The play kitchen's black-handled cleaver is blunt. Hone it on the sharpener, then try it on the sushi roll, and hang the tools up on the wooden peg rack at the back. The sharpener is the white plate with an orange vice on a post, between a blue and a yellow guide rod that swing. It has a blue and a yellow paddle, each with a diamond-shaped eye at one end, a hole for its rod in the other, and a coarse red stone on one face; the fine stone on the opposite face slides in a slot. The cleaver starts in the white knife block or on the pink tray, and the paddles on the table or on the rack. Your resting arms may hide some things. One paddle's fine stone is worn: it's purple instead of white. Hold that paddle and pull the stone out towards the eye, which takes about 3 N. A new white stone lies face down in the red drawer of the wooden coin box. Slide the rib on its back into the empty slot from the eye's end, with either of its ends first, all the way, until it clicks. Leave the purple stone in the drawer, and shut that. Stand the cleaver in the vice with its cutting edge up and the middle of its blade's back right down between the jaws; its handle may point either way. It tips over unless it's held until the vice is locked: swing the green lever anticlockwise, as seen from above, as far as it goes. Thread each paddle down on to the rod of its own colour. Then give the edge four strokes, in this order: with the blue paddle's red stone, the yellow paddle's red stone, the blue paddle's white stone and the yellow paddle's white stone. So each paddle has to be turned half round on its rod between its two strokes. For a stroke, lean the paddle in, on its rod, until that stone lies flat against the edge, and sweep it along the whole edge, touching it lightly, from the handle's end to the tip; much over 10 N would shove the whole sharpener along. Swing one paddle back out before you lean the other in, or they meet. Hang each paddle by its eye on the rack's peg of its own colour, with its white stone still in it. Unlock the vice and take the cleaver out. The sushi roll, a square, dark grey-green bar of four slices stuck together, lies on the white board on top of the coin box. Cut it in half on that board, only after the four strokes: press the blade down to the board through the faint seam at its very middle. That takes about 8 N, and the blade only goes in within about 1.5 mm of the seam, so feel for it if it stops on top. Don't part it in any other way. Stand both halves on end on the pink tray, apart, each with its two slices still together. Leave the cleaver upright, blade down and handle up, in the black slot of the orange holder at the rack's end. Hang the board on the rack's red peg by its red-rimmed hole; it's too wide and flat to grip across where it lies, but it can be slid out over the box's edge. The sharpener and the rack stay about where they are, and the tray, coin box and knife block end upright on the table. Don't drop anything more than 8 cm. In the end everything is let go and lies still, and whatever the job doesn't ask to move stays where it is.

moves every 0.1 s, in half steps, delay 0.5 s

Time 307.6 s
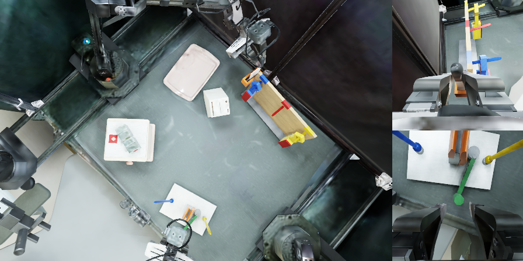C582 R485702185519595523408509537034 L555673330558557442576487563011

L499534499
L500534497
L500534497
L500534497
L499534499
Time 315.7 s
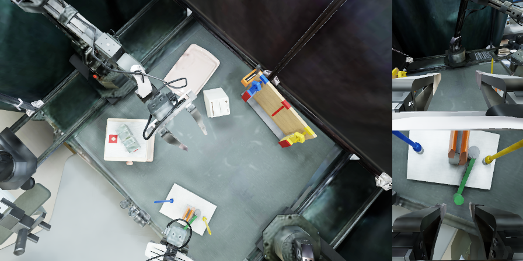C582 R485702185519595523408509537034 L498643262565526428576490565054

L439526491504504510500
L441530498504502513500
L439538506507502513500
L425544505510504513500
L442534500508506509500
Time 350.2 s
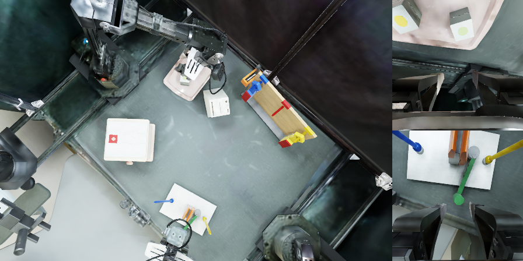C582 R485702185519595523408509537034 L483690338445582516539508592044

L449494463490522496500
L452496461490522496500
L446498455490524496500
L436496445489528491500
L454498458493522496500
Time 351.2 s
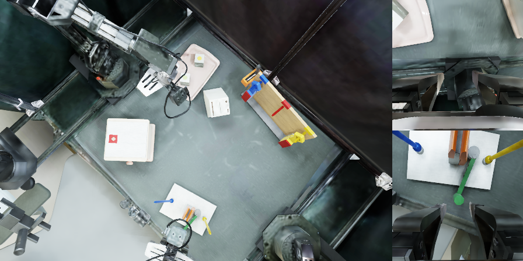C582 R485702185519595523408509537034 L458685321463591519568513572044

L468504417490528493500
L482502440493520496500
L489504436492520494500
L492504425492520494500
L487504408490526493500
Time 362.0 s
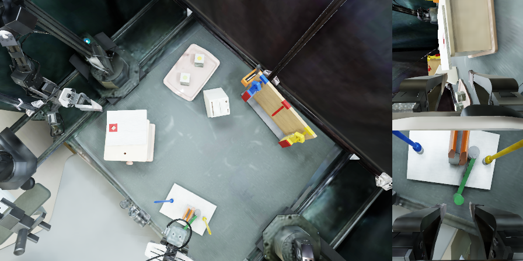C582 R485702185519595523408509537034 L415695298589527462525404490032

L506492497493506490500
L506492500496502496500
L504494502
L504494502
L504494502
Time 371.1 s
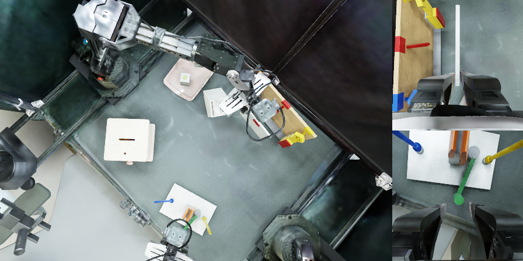C582 R485702185519595523408509537034 L542673290534590471579489560006

L527486508
L525484509497500494495
L525484509
L525482506496500496495
L522482506
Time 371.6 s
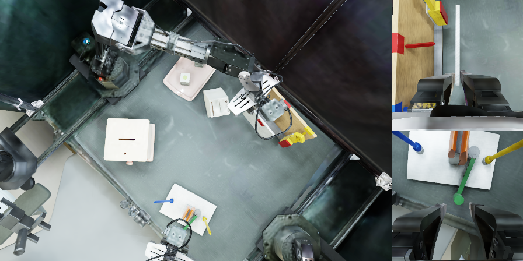C582 R485702185519595523408509537034 L547678291531591471579493561006

L517482503
L514480500497500494495
L511480495497502494495
L511478495497502494495
L511478495497502494495
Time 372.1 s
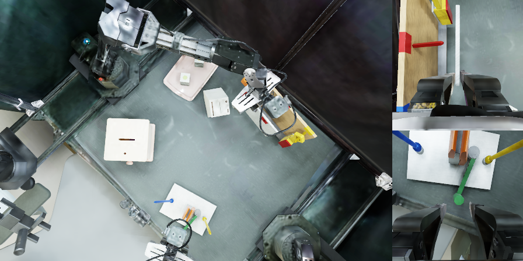C582 R485702185519595523408509537034 L550679294531591471578493562006

L510480496
L507484499
L506490500
L503494500
hold
hold
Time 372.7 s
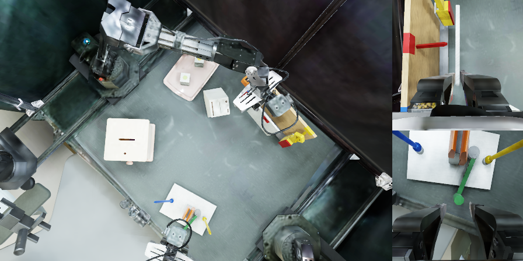C582 R485702185519595523408509537034 L552678294532590470579493561006

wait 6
L501498501500498497495
L506494503497498494495
L503498503
hold
L496496501
L493496501
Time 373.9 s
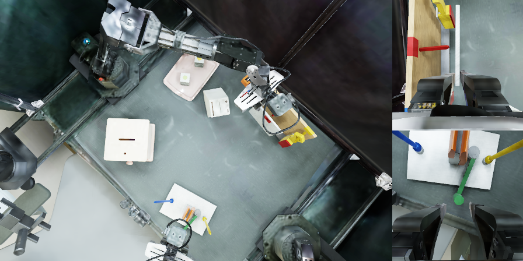C582 R485702185519595523408509537034 L552677294533589469579492561006

L496494501
L496494501
L497496500
hold
hold
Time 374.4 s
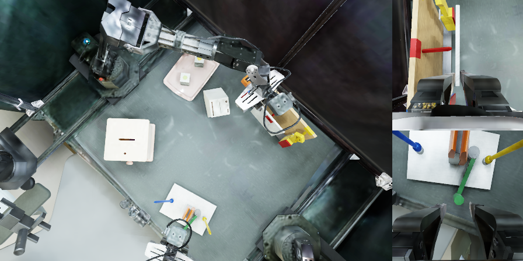C582 R485702185519595523408509537034 L553678294535589469578491562006

hold
L504500504
L508502506
L512504510
L515502510
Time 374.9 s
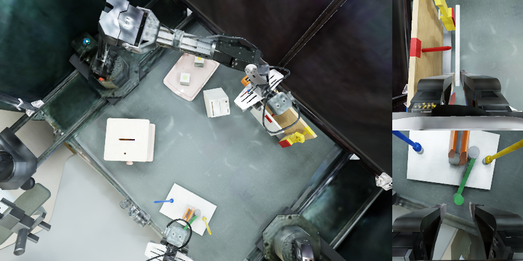C582 R485702185519595523408509537034 L553677294535588469578491562006

L518506510
L517512509
L517518509
L518518510
L520516512
L521518510
L517516509
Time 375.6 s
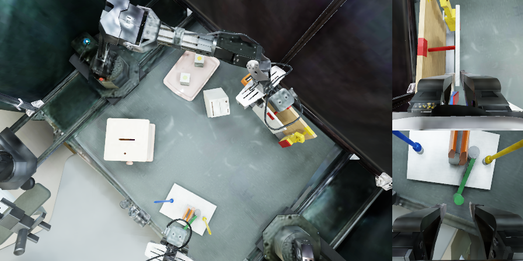C582 R485702185519595523408509537034 L554676296536588469578490562006

L518518510
L518516510
L517516509
L513516505
L508514503
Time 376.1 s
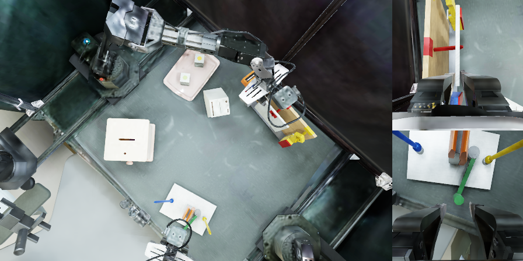C582 R485702185519595523408509537034 L557676298536588469578490562006

L507514502
L507514502
L507512502
L504512502
L501506499
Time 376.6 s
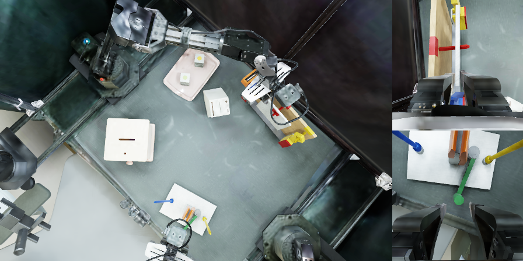C582 R485702185519595523408509537034 L559677299536588469578490562006

L500504497
hold
hold
hold
hold
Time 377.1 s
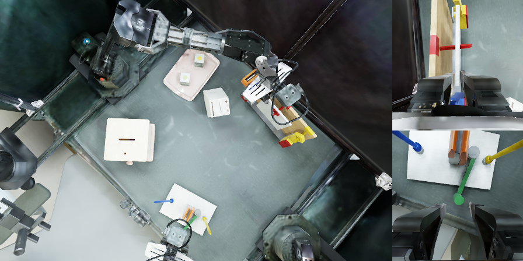C582 R485702185519595523408509537034 L560678300535588469578491562006

hold
R501476501 L500502500
R500448500 L500504500
R517430498 L500504500501500501514
R535424497 L500504500501500501513
R555432494 L500502500500500500510
R570444492
R550464491
R554466490 L490476507
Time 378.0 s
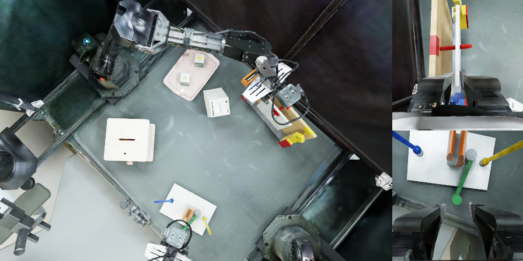C582 R486699185520595524408510537034 L560678300535588469578491562007

R564462489 L478454515
R575454489 L461434520
R579454491 L447424528
R554472493 L434430527
R526488495 L429440526
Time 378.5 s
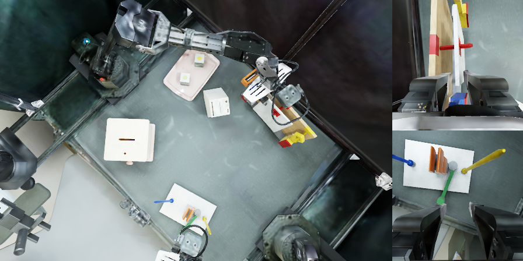C582 R496687185518595524408509538034 L560679300534589469578491562017

R509500495 L447456517
R504502496 L450462517
R504502496 L450468517
R504502496 L450466517
R503502497 L466476513
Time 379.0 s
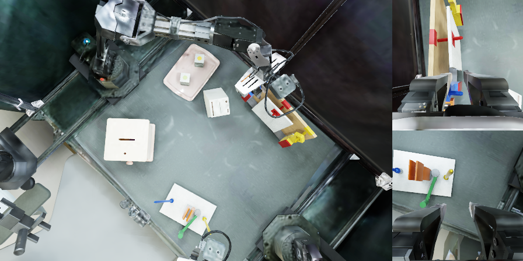C582 R509678184518596524408508537034 L549667304534589469578492562017

L470482512
L471486511
L473482512
L476484509
L477488511
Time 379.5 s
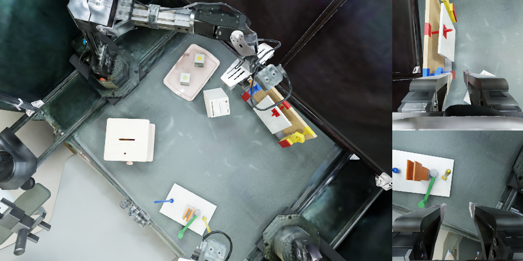C582 R510678183518595524407509537034 L541661306535588469578491562017

L479490509
L479490509
L480490508
L484492507
L490496507
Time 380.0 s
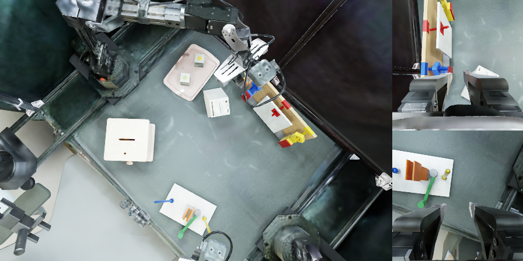C582 R510679183518595524408509537034 L536658307535588469578491562017

L493500507
L494500506
L494500506
L494500506
L496500504
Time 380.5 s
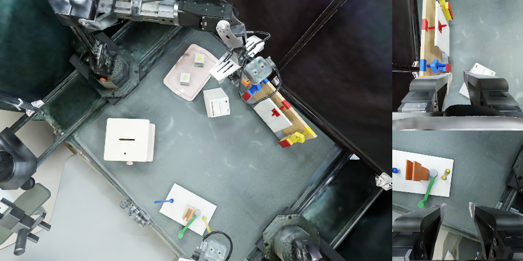C582 R510679183518595524408509537034 L533656308535588469578491562017

hold
hold
hold
hold
hold
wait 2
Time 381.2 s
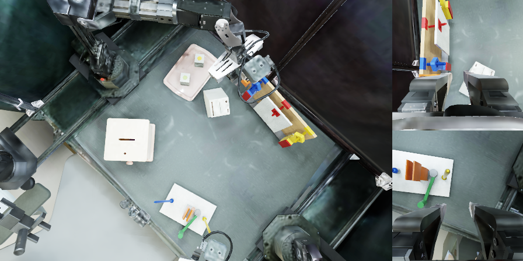C582 R510679183518595524408509537034 L533656308535588469578491562017

hold
hold
hold
hold
hold
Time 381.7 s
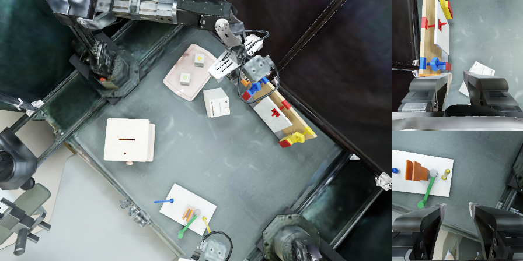C582 R510679183518595524408509537034 L533656309535588469578491562017

hold
hold
hold
hold
hold
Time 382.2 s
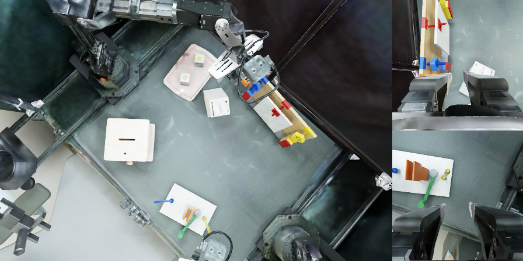C582 R510679183518595524408509537034 L533656309535588469578491562017

done
